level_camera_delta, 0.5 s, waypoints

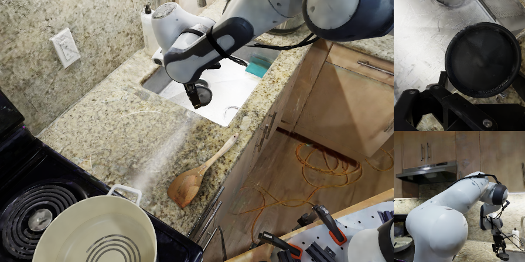R -10 726 680, 22 97 6, 28 -1 -96, 79. Camera 939, 0 80 60, 100 0 0

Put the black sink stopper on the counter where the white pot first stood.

R416501418500501503461
